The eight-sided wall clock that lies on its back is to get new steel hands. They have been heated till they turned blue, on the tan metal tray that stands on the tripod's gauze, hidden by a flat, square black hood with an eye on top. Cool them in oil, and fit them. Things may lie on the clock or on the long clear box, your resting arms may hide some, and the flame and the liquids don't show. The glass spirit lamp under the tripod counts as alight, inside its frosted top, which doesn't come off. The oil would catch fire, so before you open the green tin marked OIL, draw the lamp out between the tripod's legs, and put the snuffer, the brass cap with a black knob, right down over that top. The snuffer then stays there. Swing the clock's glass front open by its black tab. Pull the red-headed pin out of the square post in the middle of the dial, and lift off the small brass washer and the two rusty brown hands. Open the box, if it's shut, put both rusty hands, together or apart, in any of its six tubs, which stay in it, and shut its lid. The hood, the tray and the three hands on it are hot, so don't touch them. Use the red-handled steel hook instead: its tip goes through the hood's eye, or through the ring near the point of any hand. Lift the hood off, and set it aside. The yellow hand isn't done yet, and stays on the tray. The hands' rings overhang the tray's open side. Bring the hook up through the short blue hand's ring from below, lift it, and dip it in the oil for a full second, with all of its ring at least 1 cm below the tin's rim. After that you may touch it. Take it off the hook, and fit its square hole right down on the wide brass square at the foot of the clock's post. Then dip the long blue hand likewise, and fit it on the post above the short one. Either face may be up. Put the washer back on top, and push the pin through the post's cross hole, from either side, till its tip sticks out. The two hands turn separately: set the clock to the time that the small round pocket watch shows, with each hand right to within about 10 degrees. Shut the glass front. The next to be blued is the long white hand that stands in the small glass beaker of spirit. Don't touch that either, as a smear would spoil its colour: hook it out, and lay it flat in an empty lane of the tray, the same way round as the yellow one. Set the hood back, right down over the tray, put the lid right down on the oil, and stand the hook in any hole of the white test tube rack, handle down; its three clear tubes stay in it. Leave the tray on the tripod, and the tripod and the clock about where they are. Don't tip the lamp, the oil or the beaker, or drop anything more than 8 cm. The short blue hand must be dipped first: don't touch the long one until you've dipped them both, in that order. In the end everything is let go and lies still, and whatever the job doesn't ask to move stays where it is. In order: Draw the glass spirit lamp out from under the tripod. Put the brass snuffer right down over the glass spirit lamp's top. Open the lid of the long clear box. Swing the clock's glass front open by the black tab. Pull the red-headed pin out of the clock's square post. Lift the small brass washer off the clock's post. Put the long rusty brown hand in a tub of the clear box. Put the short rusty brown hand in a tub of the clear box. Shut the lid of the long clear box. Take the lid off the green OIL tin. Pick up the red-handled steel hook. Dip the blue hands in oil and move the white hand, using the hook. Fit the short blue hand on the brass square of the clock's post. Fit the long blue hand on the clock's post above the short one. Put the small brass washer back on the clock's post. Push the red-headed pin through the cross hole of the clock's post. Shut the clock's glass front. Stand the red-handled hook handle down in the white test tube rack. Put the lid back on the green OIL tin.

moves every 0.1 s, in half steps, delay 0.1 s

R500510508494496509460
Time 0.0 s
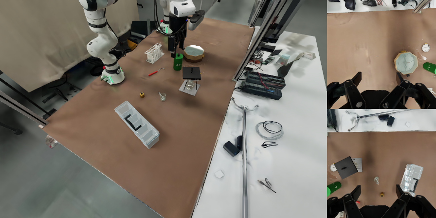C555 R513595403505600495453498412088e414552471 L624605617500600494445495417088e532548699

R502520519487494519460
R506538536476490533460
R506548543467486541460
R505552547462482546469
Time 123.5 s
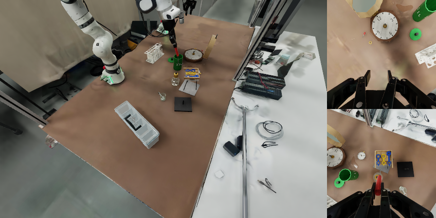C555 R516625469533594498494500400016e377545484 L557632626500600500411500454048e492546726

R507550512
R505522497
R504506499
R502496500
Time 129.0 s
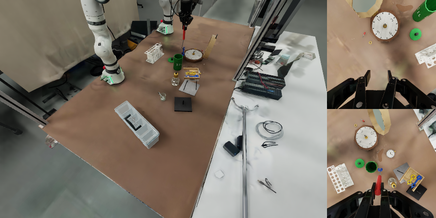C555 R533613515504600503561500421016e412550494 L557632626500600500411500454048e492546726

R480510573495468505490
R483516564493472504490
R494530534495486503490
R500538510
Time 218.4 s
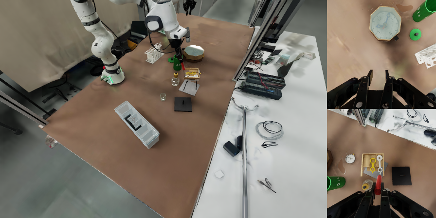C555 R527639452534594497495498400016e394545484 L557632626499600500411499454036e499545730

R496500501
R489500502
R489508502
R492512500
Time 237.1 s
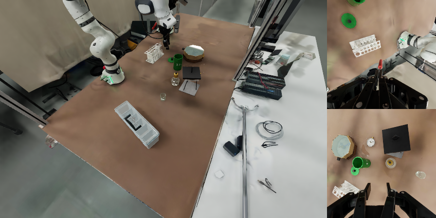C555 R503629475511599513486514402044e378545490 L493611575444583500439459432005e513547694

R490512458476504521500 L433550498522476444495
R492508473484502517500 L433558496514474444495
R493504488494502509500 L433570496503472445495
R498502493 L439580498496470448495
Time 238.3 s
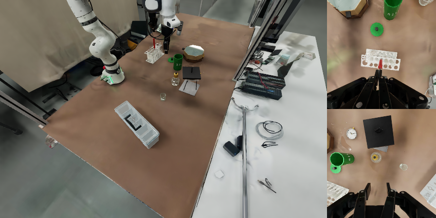C555 R501631469500600500482500402044e385545490 L473645575500600500453500412005e502549688

L498496500
L500496500
L500496500
L500496500
L500496500
L500496500
hold
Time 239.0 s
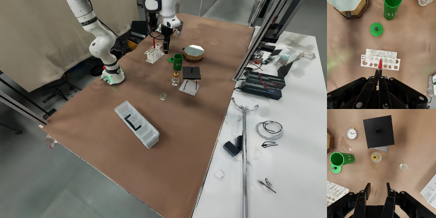C555 R501631469500600500482500402044e385545490 L472645575500600500453500412005e502549688

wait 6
L501504496
L501510494
L501508494
L501504496
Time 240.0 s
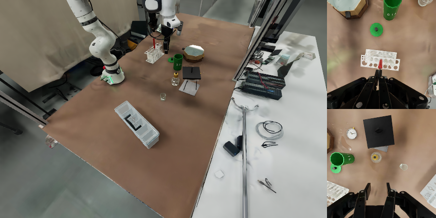C555 R501631469500600500482500402044e385545490 L472646574500600500453500412005e502549688

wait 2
L502508500
L502516500
L500522498
L499522496
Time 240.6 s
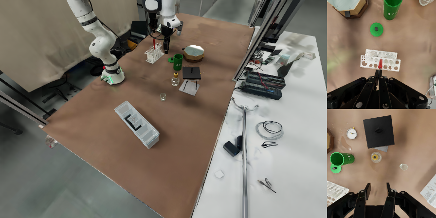C555 R501631469500600500482500402044e385545490 L473648574501600500453500412005e502549687

L499530498
L500540500
L498554500
L499558498
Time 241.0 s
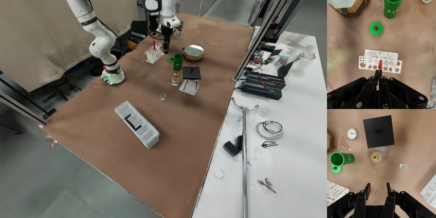C555 R501631469500600500482500402044e385545490 L473656575501600500453500412005e501550685

L499560498
L499560498
L499546498
L499536498
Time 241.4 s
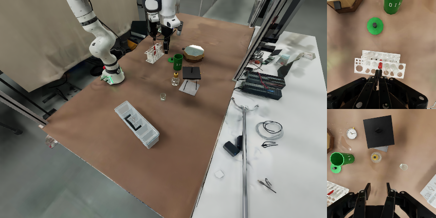C555 R501631469500600500482500402044e385545490 L473668574501600500453500412005e500552681

L499522498
L498518500
L498510500
hold
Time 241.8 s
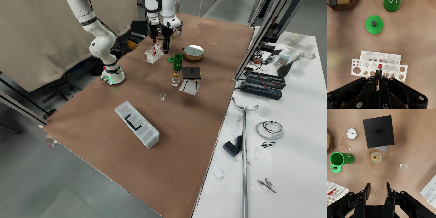C555 R501631469500600500482500402044e385545490 L473671574501600500453500412005e500553679

L499500498501500502525
L498500500501500502525
L500500500502500500524
L498502500502500500515
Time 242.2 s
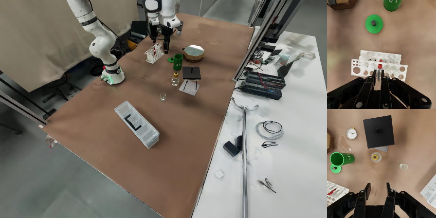C555 R501631469500600500482500402044e385545490 L473671574500600500453500412025e500553679

L499502498500500500505
hold
hold
hold
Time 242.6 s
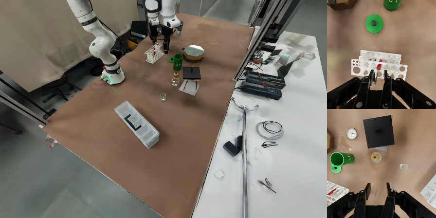C555 R501631469500600500482500402044e385545490 L473671574500600500453500412030e500553680

hold
L500474500
L500446500
L520416517502504500500
L541410533502508499500
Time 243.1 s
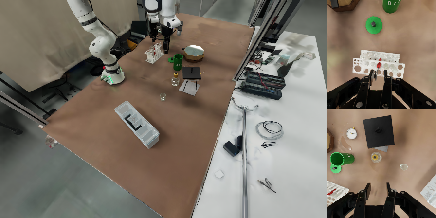C555 R501631469500600500482500402044e385545490 L473662575500600500452500412030e502551684

R504480519500494500500 L567436553500514500500
R507460539500488500500 L579462564500518500500
R510436568500482500500 L585480572500518500500
R511428581500478500500 L587476564500518500500
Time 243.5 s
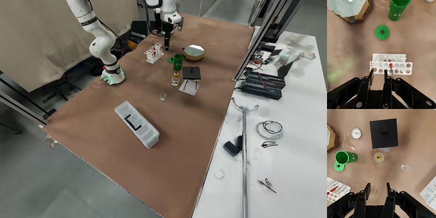C555 R503624476500600500491500400044e385545491 L489651586500600501442501419030e507546699

R516446596500474500500 L583472565500518502500
R518466603500470502500 L584474568500518502500
R522504606500470502500 L586474570500518500500
R522522604500472502500 L584474570500518500500
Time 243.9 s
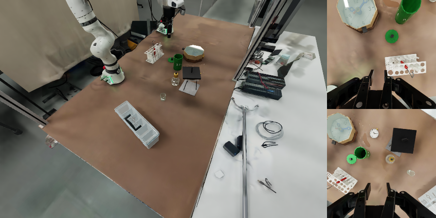C555 R506616498500600500513500401044e386545492 L508646600500600500432500427030e512544715

R519542599500472500500 L582474567500518500500
R520550595500474498500 L584474568500518500500
R520562589500476498500 L584474568500518500500
R519570585500476500500 L582472567500518502500
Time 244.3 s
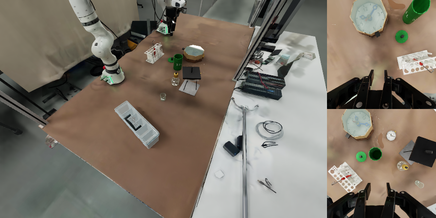C555 R510627519500600500533500406044e393545494 L526640613500600500422500437030e515545730

R518576580500476500500 L584474568500520502500
R519580575500478500500 L582474567502520500500
R517586568499480498500 L579476564502518500500
R515588565499482498500 L574478559500516500500
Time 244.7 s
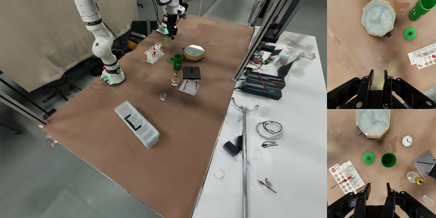C555 R512644536499600500548501413044e403547496 L543634627500600500414500448030e516548742

R514592561499484498500 L557482547500512500500
R515594555500484500500 L539488534500508500500
R514600551500486500500 L515496514
R512602550500486498500 L503500505
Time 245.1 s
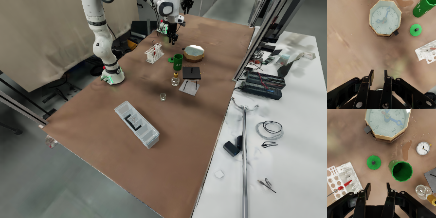C555 R514665548499600501559501419044e416552499 L553632634500600500412500453030e516550748

R513600548499488498500
R511602546499488498500
R513600538498490500500
R512596534499490498500
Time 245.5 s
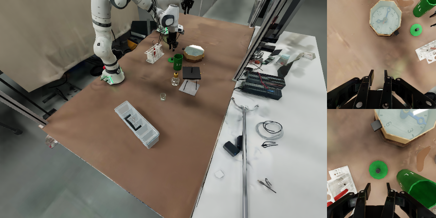C555 R516686558499600500566501425044e428559502 L552632634500600500411500454030e516550748

R509572521499494498500
R506552510
R505522497
R504506499
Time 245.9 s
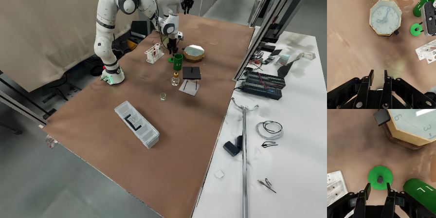C555 R517698560500600500568500427044e436564504 L552632634500600500411500454030e516550748

hold
hold
hold
hold
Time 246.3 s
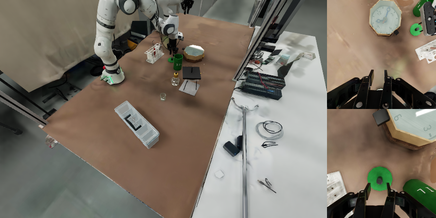C555 R517698561500600500568500427044e436565505 L552632634500600500411500454030e516550748

R500522500500502500500
R500542498500506500500
R502554500
R503546503
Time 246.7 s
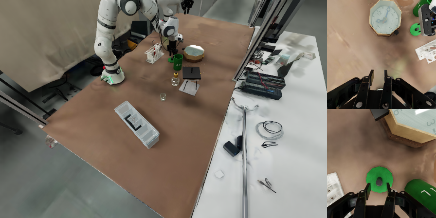C555 R517705560500600500566500425044e438567505 L552632634500600500411500454030e516550748

R503526503
R501518502
R502510500
R502504500
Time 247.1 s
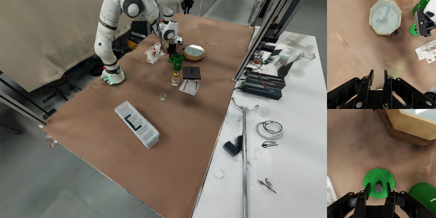C555 R517709560500600500566500425044e441570506 L552632634500600500411500454030e516550748

hold
hold
R502500500500500500460
R500500500500500500460
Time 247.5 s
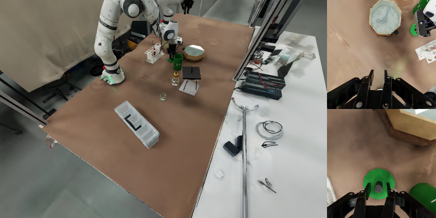C555 R517709560500600500566500425040e441570506 L552632634500600500411500454030e516550748

R500500500500500500460
R500500500500500500469
R500500500500500500479
R500500500500500500479
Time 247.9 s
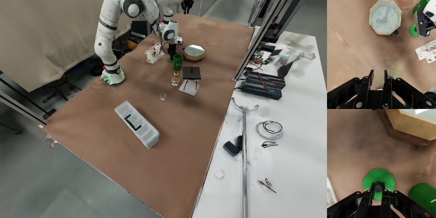C555 R517709560500600500566500425021e440569506 L552632634500600500411500454030e516550748

R500474502500500500479
R500446502
R498406501
R496390499
R497388497
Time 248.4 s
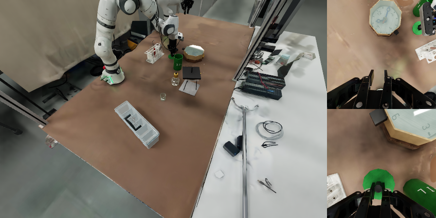C555 R517693560501600499566499425021e434563505 L552632634500600500411500454030e516550748

R496392499
R497396489502502500490
R497396477
R499428436505508495490
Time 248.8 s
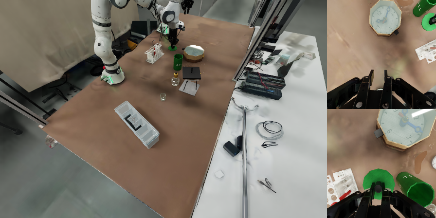C555 R517670558501600500565499424021e422555501 L552632634500600500411500454030e516550748

R501460410508512492490
R502490389511514488490
R503490394511514488490
R503488402509512488490
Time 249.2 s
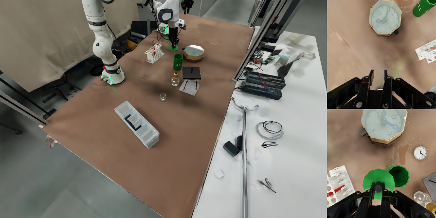C555 R519664536509599505556499417021e411549496 L552632634500600500411500454030e516550748

R504490406509512490490
R516510450506508493490
R528524488505504497490
R521520513
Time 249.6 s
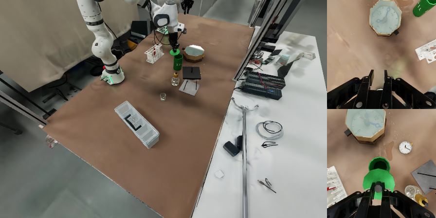C555 R521665524514599508551500414021e406548494 L552632634500600500411500454030e516550748

R510504502
R499492498
R498496500
hold
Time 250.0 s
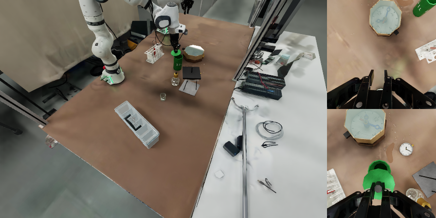C555 R522666524514599509550500414021e409548494 L552632634500600500411500454030e516550748

hold
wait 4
R511508507
R520518511500502498490
R527526515
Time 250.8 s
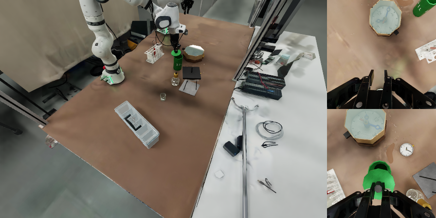C555 R524667526515598509550501413021e411549494 L552632634500600500411500454030e516550748

R527526515498504500490
R525520516
R523518514
R511512505
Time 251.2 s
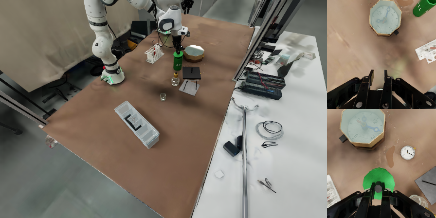C555 R529673529515599508549500413021e418552494 L552632634500600500411500454030e516550748

R504502499
R498502500
R498508501
R496514499
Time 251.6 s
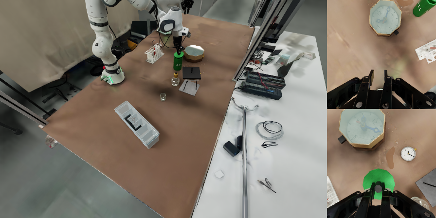C555 R530674529515599508549500413021e420553494 L552632634500600500411500454030e516550748

R499512498
R495506495
R491500496
R493498496
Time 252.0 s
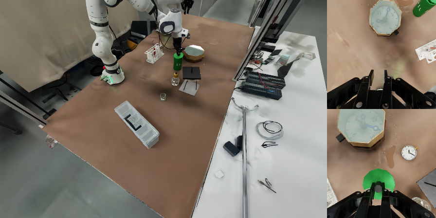C555 R529676529515599508549500413021e420553494 L552632634500600500411500454030e516550748

R495498497
R500502500499502504490
R502504500496502509490
R502506500492500515490
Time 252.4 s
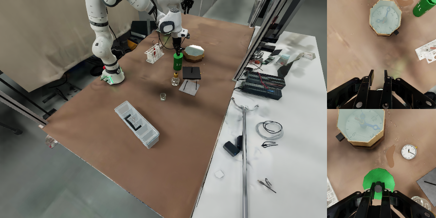C555 R529676528513599507548500412021e421553494 L552632634500600500411500454030e516550748

R504506501490500516490
R504506501492500515490
R504506501493500513490
R502504500494502509490
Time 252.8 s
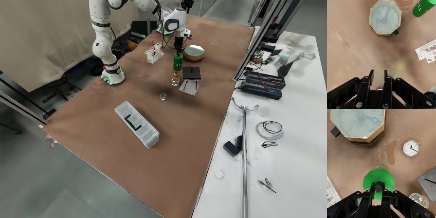C555 R530677529502600502549500413021e426556495 L552632634500600500411500454030e516550748

R502504500495502505490
hold
hold
hold
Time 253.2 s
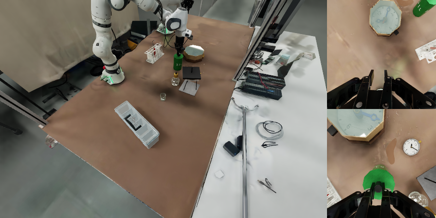C555 R530677529500600499548499412021e428557496 L552632634500600500411500454030e516550748

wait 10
R498502500500500500523
R498502500500500500523
R498502500500500500523
R505494503502500499514
